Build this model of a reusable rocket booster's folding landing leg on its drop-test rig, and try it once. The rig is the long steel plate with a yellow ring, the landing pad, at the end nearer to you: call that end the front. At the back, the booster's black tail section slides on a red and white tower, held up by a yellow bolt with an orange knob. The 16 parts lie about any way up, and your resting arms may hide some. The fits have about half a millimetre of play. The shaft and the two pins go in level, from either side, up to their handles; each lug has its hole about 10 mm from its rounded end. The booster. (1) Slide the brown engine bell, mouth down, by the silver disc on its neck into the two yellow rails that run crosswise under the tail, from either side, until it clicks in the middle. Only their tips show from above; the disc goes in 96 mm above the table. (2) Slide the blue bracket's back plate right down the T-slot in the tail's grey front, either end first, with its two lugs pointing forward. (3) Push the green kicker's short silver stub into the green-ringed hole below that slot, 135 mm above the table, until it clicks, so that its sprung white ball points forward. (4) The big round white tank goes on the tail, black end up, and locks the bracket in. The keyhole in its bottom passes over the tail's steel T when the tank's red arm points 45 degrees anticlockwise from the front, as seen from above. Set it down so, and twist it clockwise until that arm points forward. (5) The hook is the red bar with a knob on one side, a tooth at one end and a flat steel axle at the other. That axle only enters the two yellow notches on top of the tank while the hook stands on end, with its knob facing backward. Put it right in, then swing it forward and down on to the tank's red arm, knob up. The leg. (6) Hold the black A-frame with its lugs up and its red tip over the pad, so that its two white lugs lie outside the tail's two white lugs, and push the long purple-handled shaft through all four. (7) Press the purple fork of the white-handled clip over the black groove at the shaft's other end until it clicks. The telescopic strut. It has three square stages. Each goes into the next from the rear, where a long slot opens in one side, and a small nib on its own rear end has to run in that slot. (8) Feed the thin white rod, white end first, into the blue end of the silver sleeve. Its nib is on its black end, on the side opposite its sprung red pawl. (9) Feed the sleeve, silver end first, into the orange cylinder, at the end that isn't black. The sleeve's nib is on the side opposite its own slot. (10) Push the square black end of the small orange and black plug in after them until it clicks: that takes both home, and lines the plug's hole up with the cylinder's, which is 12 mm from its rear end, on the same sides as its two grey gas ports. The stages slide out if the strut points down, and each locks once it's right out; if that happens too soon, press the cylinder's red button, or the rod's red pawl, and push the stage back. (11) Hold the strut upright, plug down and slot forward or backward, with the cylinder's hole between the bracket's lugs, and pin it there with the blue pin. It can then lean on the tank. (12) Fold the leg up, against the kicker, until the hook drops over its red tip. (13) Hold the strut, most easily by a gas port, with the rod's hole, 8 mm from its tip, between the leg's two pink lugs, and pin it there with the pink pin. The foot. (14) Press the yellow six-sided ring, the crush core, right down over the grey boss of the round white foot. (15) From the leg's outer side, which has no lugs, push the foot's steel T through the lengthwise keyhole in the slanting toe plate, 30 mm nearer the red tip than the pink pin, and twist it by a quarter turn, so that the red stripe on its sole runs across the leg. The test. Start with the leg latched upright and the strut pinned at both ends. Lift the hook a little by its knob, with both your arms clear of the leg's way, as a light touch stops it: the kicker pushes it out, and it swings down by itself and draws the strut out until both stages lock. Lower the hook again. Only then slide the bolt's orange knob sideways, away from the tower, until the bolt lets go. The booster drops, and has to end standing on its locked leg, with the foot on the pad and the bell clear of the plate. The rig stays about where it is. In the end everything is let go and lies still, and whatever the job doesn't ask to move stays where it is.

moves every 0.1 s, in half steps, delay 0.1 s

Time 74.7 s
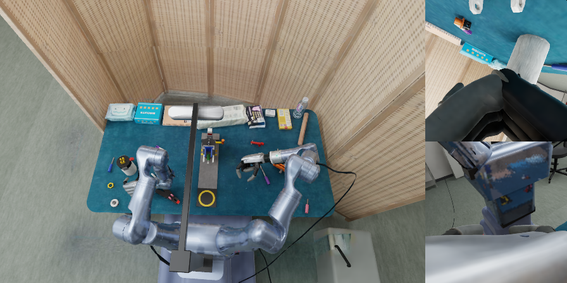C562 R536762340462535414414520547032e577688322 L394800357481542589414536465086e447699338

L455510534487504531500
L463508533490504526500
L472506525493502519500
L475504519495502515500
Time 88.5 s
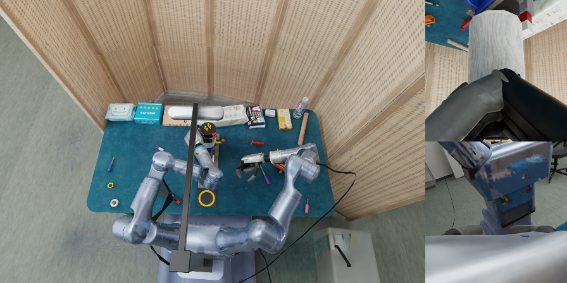C562 R536762340462535414414520547033e577688322 L493751393564550557433501574071e450706338

L502496502
hold
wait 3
L502508500504500501490
L502514500506502501490
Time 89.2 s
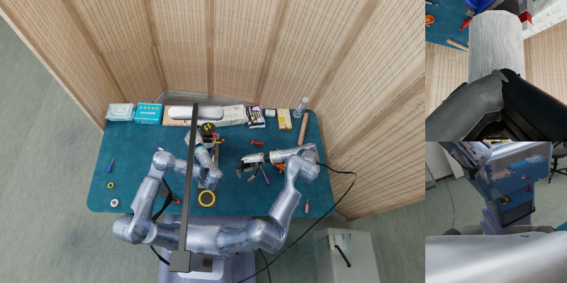C562 R536762340462535414414520547033e577688322 L493751393565550558433500574071e451705337

L502518498
L498514500
L498512500e506488499
L496510501e508484497
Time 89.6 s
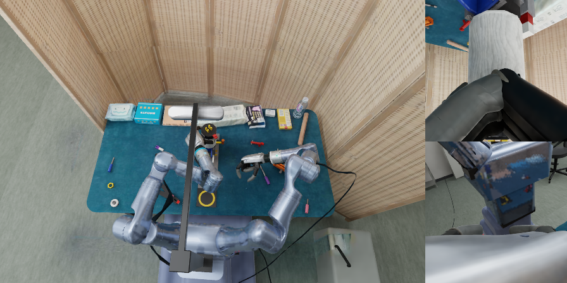C562 R536762340462535414414520547033e577688322 L494754393565549558434499575071e452706337

L500506500
L498508500
L496510501
L496510501
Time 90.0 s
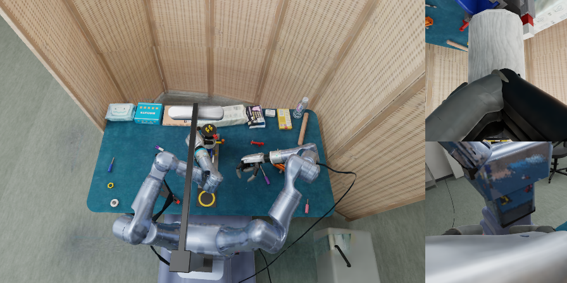C562 R536762340462535414414520547033e577688322 L494754393565548558434498575071e453705337

L496510499e504492499
L494510499e504492499
L496506501
hold
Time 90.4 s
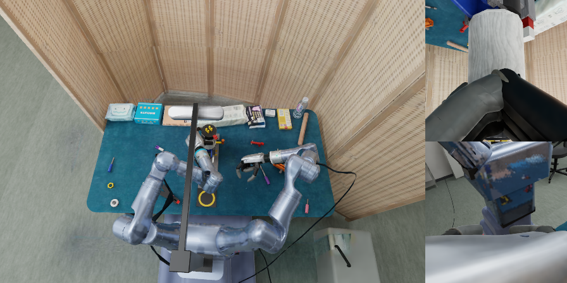C562 R536762340462535414414520547033e577688322 L494756393565549558434498575071e453704337

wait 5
L498504498504500497490
L498510498505500493490
L498508500503516495490
L498504500502532500490
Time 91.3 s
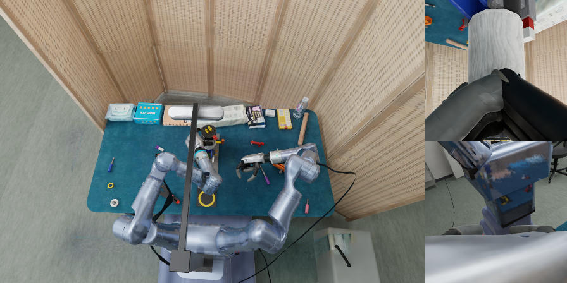C562 R536762340462535414414520547033e577688322 L494757392567546558435499576071e452705337

L496502499500538500490
L496502499498538500490e423466512
L496504501498538500490e424466505
L496502501500538500490
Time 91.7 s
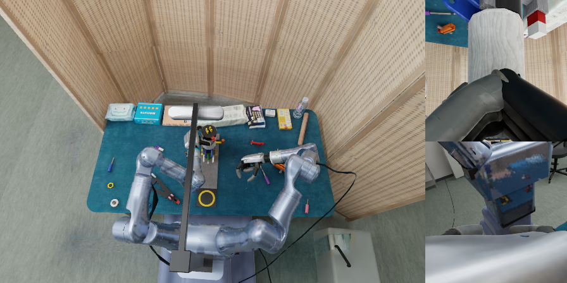C562 R536762340462535414414520547033e577688322 L494757393582545536460499592071e435699339

L498502500500538500490
L496502501500538500490
L496502501500538500490
L496502501500536500490
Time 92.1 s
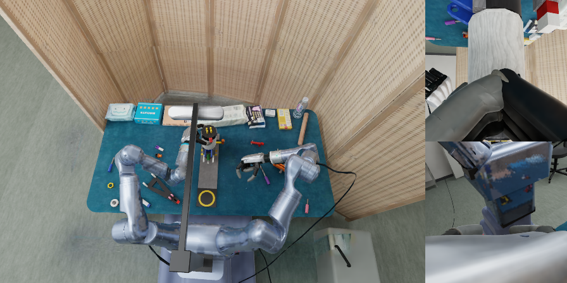C562 R536762340462535414414520547033e577688322 L494757393588545515484498599071e421694338

L496502501498536500490
L496502503498536500490
L498502500498522500490
hold
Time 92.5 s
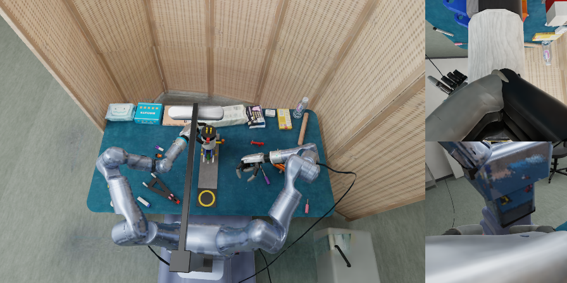C562 R536762340462535414414520547033e577688322 L493757393589545493509498600071e409692334

hold
hold
hold
L500500500500500500529
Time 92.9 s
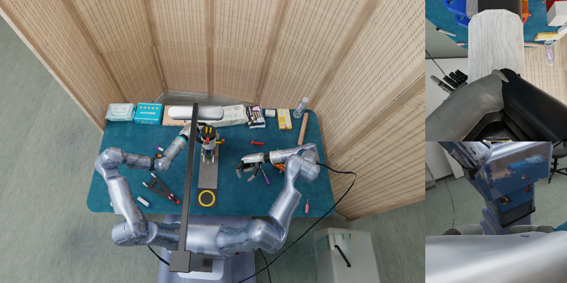C562 R536762340462535414414520547033e577688322 L493757393589545492510499600071e408691334

L500500500500500500529
L500500500500500500521
L502500498500500500506
hold
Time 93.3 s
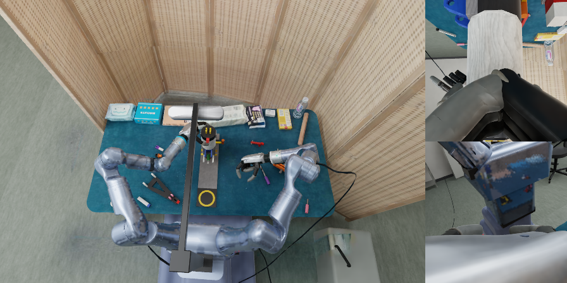C562 R536762340462535414414520547033e577688322 L493757393589545492510499600089e408691334

hold
hold
L492494499
L482490501
L478490502
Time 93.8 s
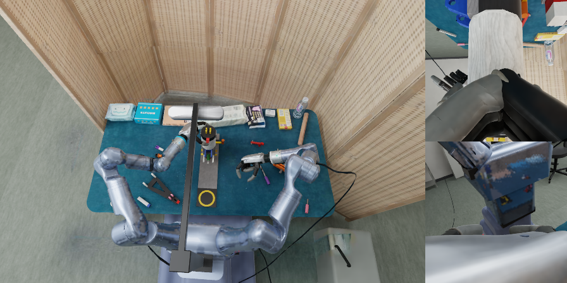C562 R536762340462535414414520547033e577688322 L492756393589546492510498600089e407691333

L486492500
L490492500
L488492500
L488494500
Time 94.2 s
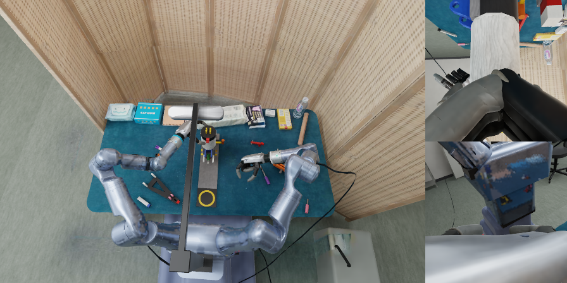C562 R536762340462535414414520547033e577688322 L488755394589546492510499600089e404689331

L488494500
L492494499
L496498501
hold
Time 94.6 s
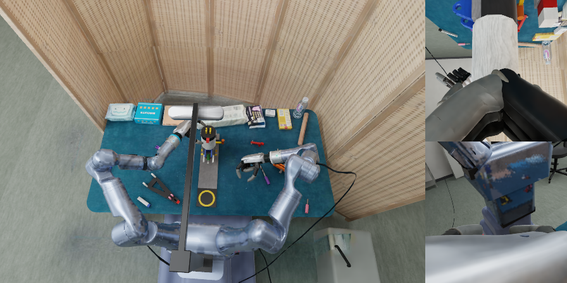C562 R536762340462535414414520547033e577688322 L486754394589546492510499600089e403688330

hold
hold
R512514520501508496500
R524528543505514491500
R532538553508518486500
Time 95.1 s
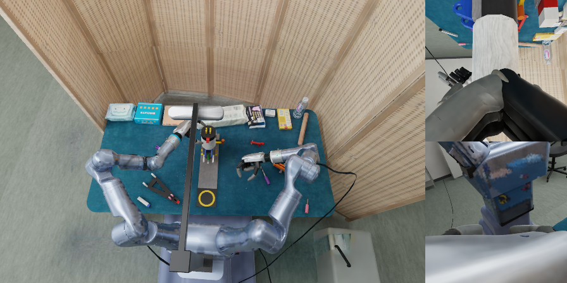C562 R537764342459536416416521550033e578688322 L486754394589546492510499600089e403688330

R532538553507522484500
R526532544506520487500
R526530544508522486496
R527534550509524484500
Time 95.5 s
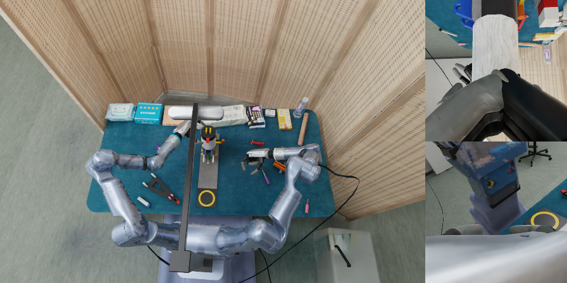C562 R543771353452545424426526562033e579690322 L486754394589546492510499600089e403688330

R520524535506518489500
R520524535506520489500
R524530545509526484500
R529534552511530480500
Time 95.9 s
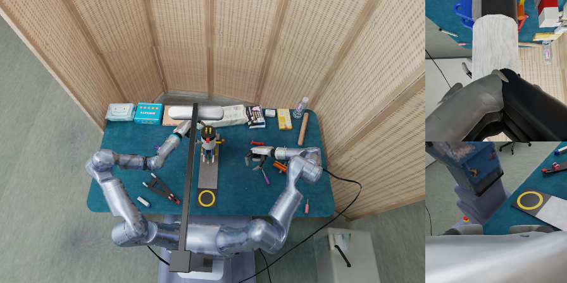C562 R549778362445556437442529576033e579687321 L486754394589546492510499600089e403688330

R527532550511530480500
R525532550511530480495
R523530549511530482495
R522530547511530482500
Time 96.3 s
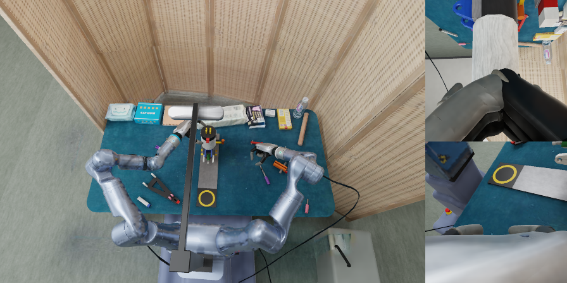C562 R555785373444569454463529588030e579683319 L486754394589546492510499600089e403688330

R522530547511532482500
R522530547509532482500
R524530545507534484500
R522532545510534486500
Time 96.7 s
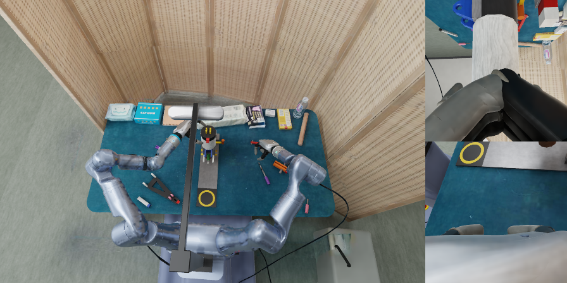C562 R560790382448580470483524595030e578682319 L486754394589546492510499600089e403688330

R520534543508536488500
R521534549510536486500
R523532553511534484500
R525534552511530484500
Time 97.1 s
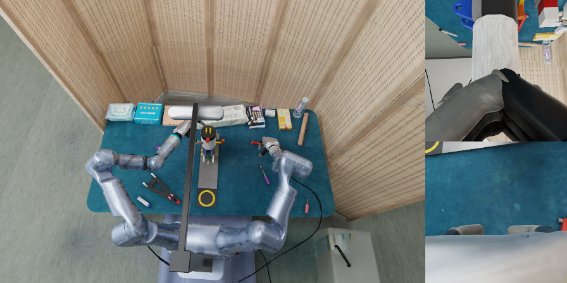C562 R565798391453587488508518598030e569687326 L486754394589546492510499600089e403688330

R528534556511530482500
R518520535508518488500
R516520536506516491500
R526526542508518486500
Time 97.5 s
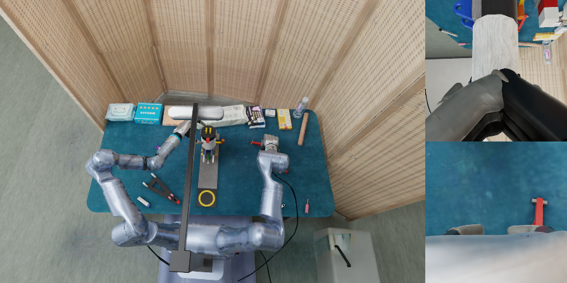C562 R570804400461592501526510596030e555696333 L486754394589545492510499600089e403688330

R517528542508516488500
R510518525505510495500
R510512521504508497500
R512512520501506496500
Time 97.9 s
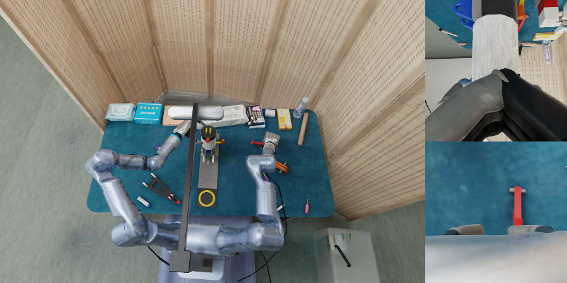C562 R574808407468594509536504593030e547705335 L486754394589545492510499600089e403688330

R509514519501506496500
R509512515501506496500
R508512511
R506508511502504498500
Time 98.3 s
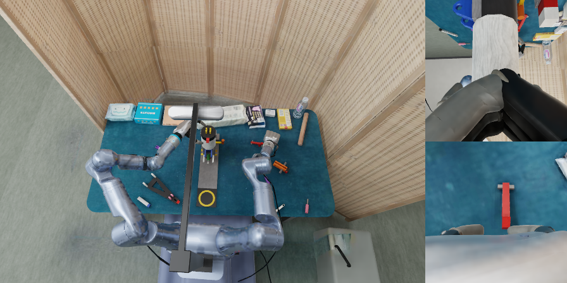C562 R575810411471595511539502592030e544710335 L486754394589545492510499600089e403688330

R508508511
R506510509502504498500
R508508509
R505506503
